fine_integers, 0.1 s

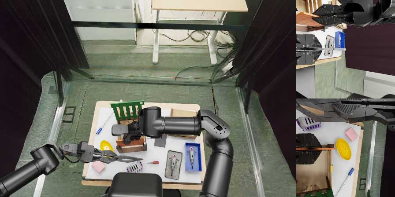R 350 99 233, -6 39 -92, 99 14 0, 5. L 245 138 276, 0 -89 -46, -100 0 0, 5. Camera 65 -44 1292, 47 2 -88, 4 -100 0
35001,9915,23323,-18416,-21276,-3724,519,24490,13769,27639,15542,-15550,9427,511

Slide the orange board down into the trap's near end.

35036,9832,19647,-18453,-21291,-3744,0,24488,13763,27643,15543,-15543,9431,0
